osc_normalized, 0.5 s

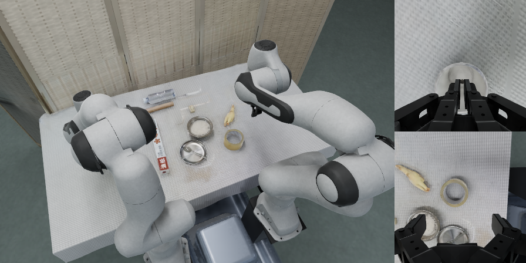R 337 -253 320, 3 -2 -100, -100 2 -4, 85. L 537 366 102, -2 -1 -100, -54 84 1, 6. Camera -266 218 1222, 52 -21 -83, -37 -93 0

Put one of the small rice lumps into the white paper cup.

[0.000, 0.000, 0.000, 0.000, 0.000, 0.000, -1.00, -0.001, 0.005, -0.080, 0.000, 0.000, 0.000, 1.00]
